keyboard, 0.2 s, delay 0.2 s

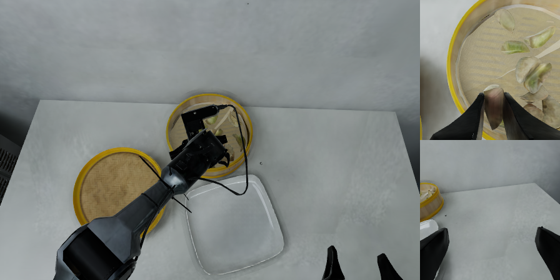R 306 616 23, 11 26 96, 99 8 -13, 102. L -43 670 301, -16 89 42, 94 1 33, 19. Camera 777, 0 90 43, 100 1 0

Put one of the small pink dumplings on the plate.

L> d5 r1 s4 e1 x5
